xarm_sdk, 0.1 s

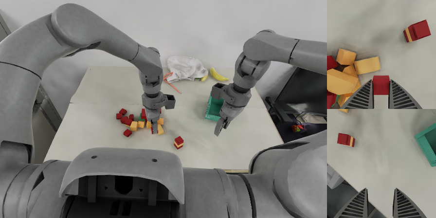R 410 -291 163, -1 2 -100, 70 -71 -2, 51. L 465 6 70, 0 -2 -100, -97 -25 1, 30. Camera -86 -37 821, 67 0 -74, 4 -100 3
right.set_servo_cartesian([410.3, -291.4, 163.3, -178.7, -0.4, 44.5])
right.set_gripper_position(359)
left.set_servo_cartesian([464.5, 6.1, 69.7, 179.5, -1.2, -75.4])
left.set_gripper_position(214)

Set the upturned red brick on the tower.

right.set_servo_cartesian([410.6, -277.8, 165.5, -174.5, -2.5, 42.4])
right.set_gripper_position(366)
left.set_servo_cartesian([466.8, 6.0, 76.7, 179.3, -5.9, -75.8])
left.set_gripper_position(0)
